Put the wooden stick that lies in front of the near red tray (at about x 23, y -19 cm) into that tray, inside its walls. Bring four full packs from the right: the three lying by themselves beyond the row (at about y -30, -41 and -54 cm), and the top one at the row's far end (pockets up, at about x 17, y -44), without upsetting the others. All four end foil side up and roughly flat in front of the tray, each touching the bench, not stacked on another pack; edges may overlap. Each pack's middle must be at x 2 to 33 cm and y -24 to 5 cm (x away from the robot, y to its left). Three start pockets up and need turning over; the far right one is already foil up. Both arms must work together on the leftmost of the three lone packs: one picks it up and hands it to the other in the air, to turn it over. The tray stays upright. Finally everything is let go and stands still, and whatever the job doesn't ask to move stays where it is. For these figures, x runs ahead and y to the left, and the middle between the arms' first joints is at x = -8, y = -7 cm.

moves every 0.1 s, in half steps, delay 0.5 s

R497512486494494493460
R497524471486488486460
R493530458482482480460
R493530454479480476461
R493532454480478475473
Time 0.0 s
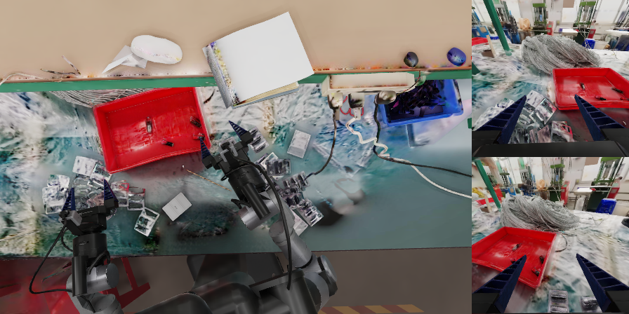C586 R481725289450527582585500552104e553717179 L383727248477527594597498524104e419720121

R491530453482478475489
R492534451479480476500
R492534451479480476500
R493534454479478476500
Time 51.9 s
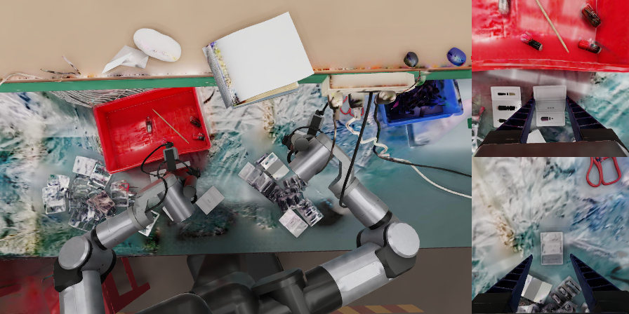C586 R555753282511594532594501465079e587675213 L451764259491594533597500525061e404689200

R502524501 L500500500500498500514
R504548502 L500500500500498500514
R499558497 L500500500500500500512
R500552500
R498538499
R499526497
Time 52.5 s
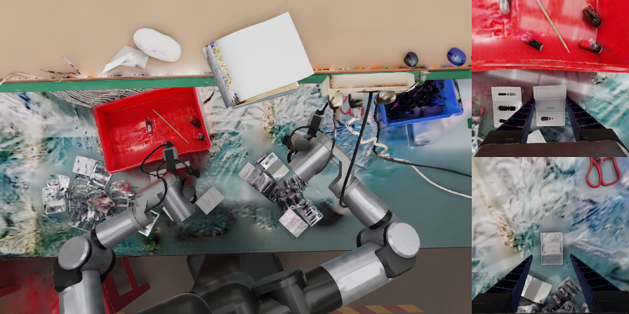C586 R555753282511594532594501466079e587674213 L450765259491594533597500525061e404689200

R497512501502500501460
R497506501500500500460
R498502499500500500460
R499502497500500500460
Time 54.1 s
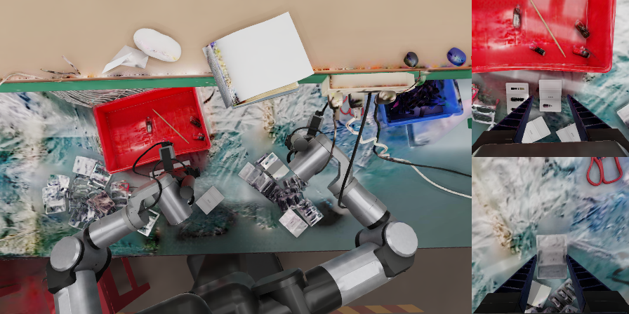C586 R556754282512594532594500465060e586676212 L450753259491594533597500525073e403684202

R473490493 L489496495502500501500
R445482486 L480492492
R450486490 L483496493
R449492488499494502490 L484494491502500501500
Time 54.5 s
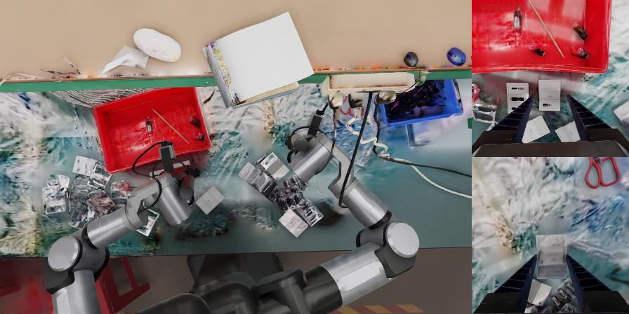C586 R556754282512594532594500465060e586675213 L450752259491594533597500525073e402682203

R438494483500490500490 L479492489504500500500
R425492482502488501490 L473490487
R455496488500492500490 L486494492
R455500488500490500490 L484492491504500502500
R442502484500484500490 L478492486e472484490
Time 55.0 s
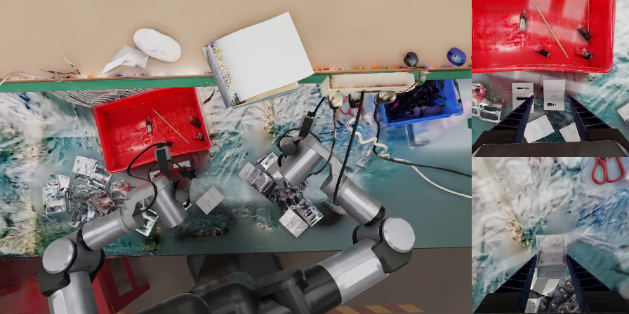C586 R549751281512594532594500465060e585676215 L447751258491594534597501525073e399682202

R424502479499480502490 L469492485504500502500e464480487
R454500490500488500490 L483492493
R454500490500488500490e485500522 L484492491
R442502484500486500490e478502528 L477490488504500500500
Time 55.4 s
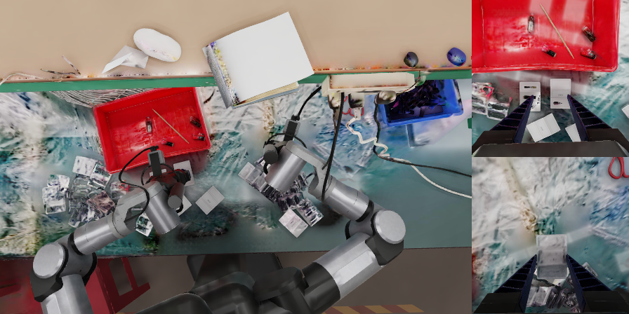C586 R537750277510594533596500471060e581680219 L443749256490593536597500525073e394681200

R428500481502482501490 L471490486
R453500487500488500490 L487494490
R453502487499488502490 L484494491503502499500
R442502484500484500490e469504528 L477492488504502500500
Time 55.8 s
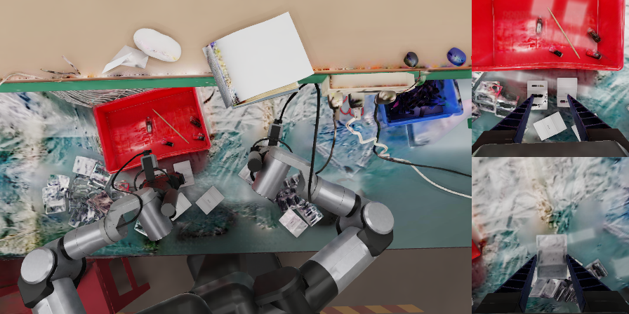C586 R526750274507594533598500481060e577683223 L438748254489592538597501526073e389679198

R427502478500480500490e461502536 L469490487
R455500488500488500490 L486492492502500501500
R455502488500488500490 L484492491504500502500
R442502484500484500490 L479490489
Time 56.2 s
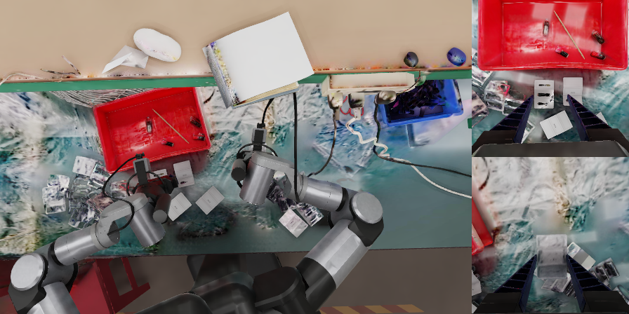C586 R515750271503594534600500490060e571685228 L433746252489591540597500526073e384678195

R426502480499480502490e452502532 L469492485504500500500
R459500489500490500490e473486528 L486494492
R456502491500490500490 L485494489e483486489
R442506484500484500490 L479490489502500501500e479482483
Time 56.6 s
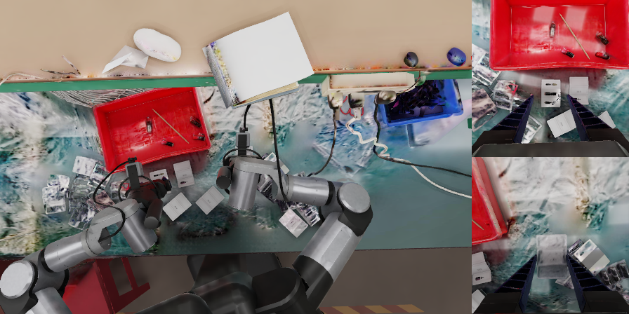C586 R504751268500594534600500500060e566686232 L428745250488590542597501526073e380677191

R428504481500480500490 L469488487504500502500
R459502489501490498490e467488521 L484494491
R466518493502492501490e473490517 L486496492502500501500
R464534494502490501490 L488494493504500500500
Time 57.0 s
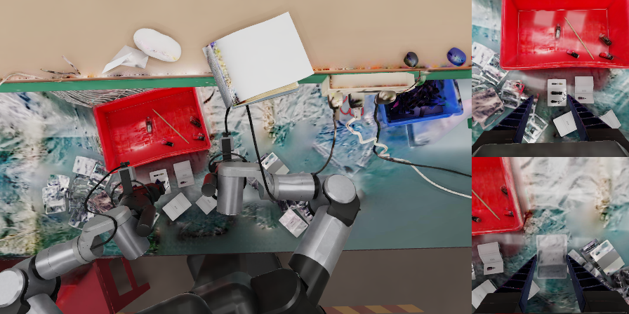C586 R493751265496594534600501510060e559686237 L424743248488589544597501525073e375676188

R462536487498492499490 L483492493
R469528491500494500490 L488494493
R480516496 L493496495
R491518496e490492509 L497498497
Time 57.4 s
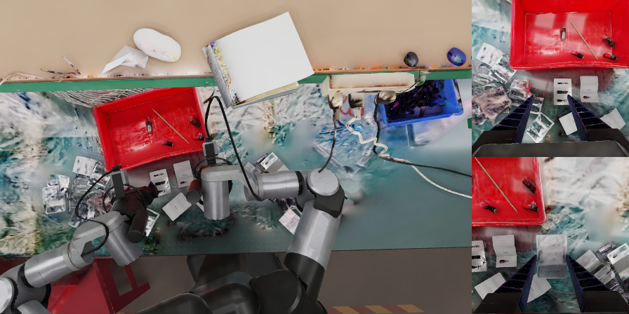C586 R482752262493594534598500520060e549688241 L419741246487588546597501525073e371673184

R494520500e492490510 L497498497
R497520501 L495498496502500501500
R496518500 L497498497
R494516498 L497500497
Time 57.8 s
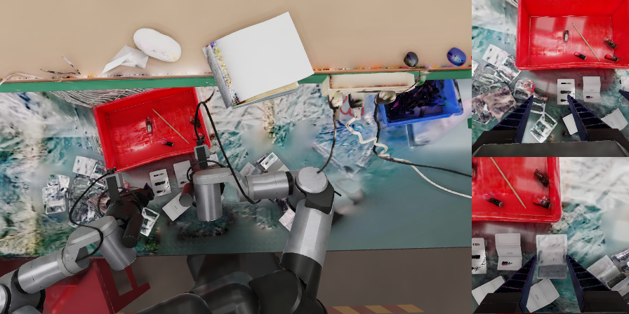C586 R476758261491594533597500524060e544690242 L416740245487587548597500526073e369671181

R497516497 L495500496
R497516497 L497500497
R497514497 L499500497
R498508499
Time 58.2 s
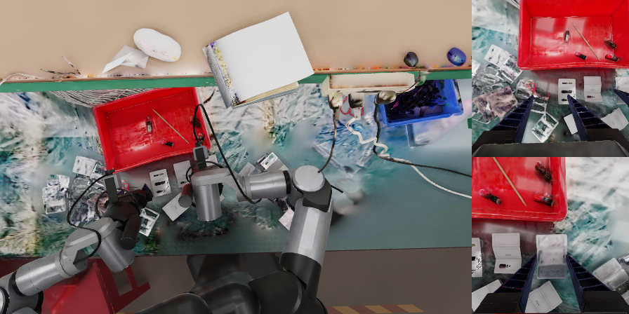C586 R474761260491594534597500525060e543689243 L415740244487587548597500526073e368671180

R498504499
hold
hold
hold
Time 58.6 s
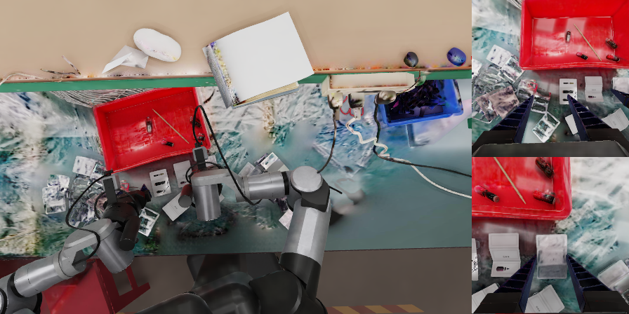C586 R474764260491594534597500525060e543691242 L414739244487587548597501526073e367671179

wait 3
R500502500498500499514
R500502500498500499513
R500500500500500500511
hold
hold
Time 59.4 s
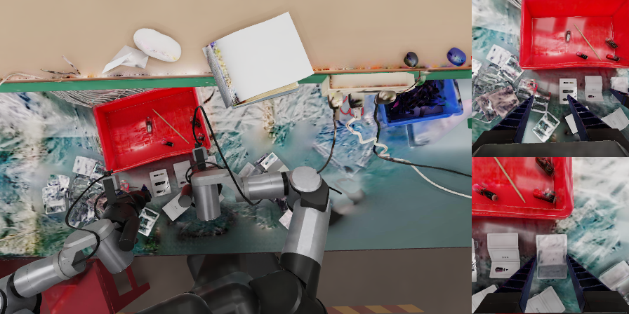C586 R473765260491594534597501525060e542691242 L414739244487587548597500526073e367671179

hold
hold
R502464501
R502430501
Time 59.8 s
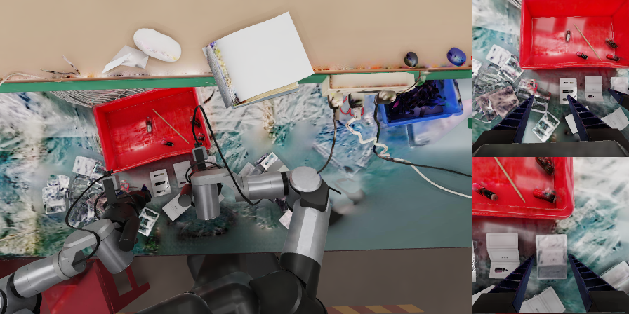C586 R473765260491594533597500525072e542691242 L414739244487587548597500526073e367671179

R517404516511494505500
R541400521518490508500
R565410525525486508500
R575422527528484510500
R567438521525486508500e603422467
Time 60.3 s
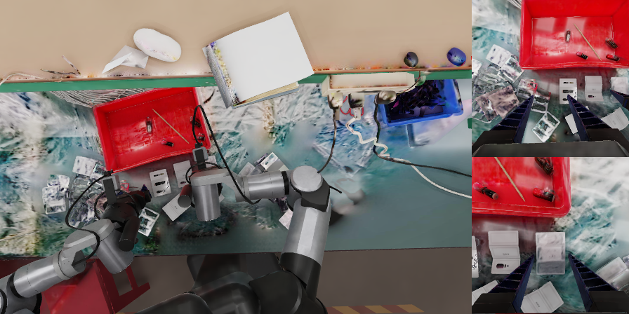C586 R474764259492594532597500525072e542690242 L414739244487587548597500526073e367671179

R554448516519488506500e584424463
R528472510511494505500
R507492503
hold
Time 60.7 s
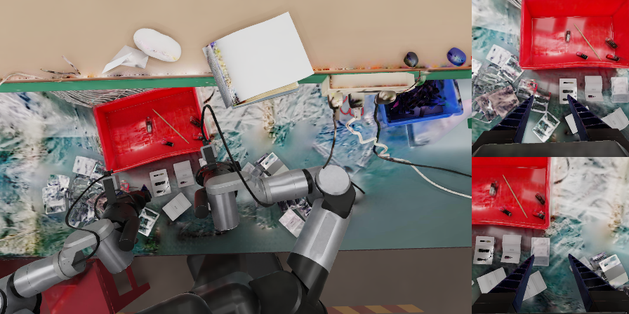C586 R484742264484588545595501532072e556678243 L414739244487587548597500526073e367671179

hold
hold
hold
hold
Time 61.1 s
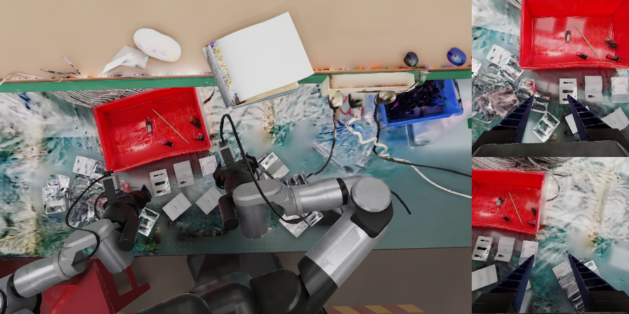C586 R493734267478582553593500538072e571666237 L414739244487587548597500526073e367671179

hold
hold
hold
hold
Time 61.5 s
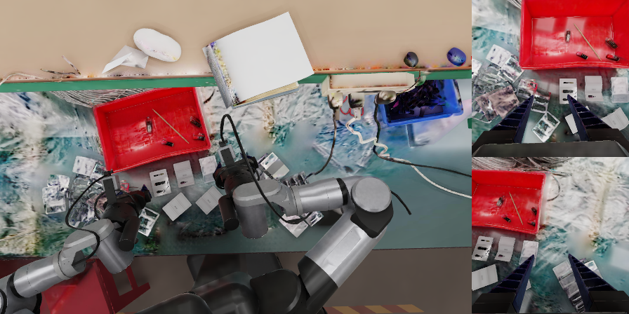C586 R493734267478582553593500538072e571666237 L414739244487587548597500526073e367671179

hold
hold
hold
hold
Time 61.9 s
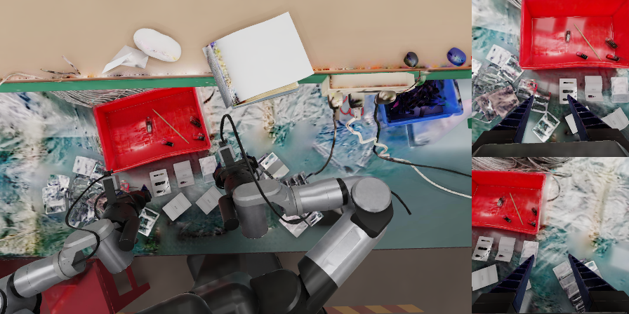C586 R493734267478582553592500538072e571666237 L414739244487587548597500526073e367671179

hold
hold
hold
hold
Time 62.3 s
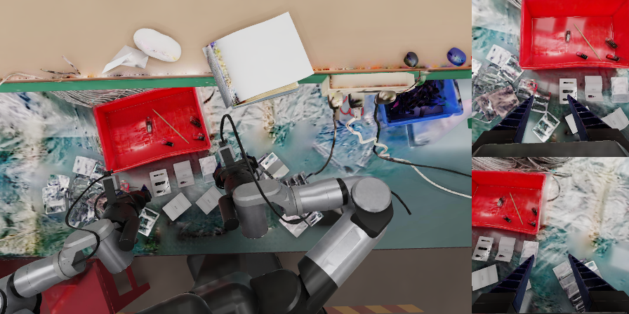C586 R493734267478582553592500538072e571666237 L414739244487587548597500526073e367671179

done
